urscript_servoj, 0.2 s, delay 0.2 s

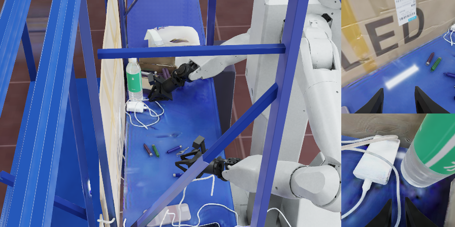R joints 12 -35 21 110 -38 -37 -31, 497 -252 30, 74 -5 -67, 9 -98 18, 15. L joints 5 79 -61 -124 42 -16 -24, 400 225 146, 82 -50 -29, -55 -82 -14, 37. Camera 503 1522 1564, -4 -74 -68, -100 5 0
servoj([0.2069, -0.6098, 0.3742, 1.9187, -0.6558, -0.6466, -0.5366]) # right
rq_move(211) # right
servoj([0.0864, 1.3760, -1.0631, -2.1556, 0.7244, -0.2815, -0.4242]) # left
rq_move(151) # left

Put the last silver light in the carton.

servoj([0.2131, -0.6101, 0.3674, 1.9415, -0.6618, -0.6638, -0.5493]) # right
rq_move(205) # right
rq_move(149) # left
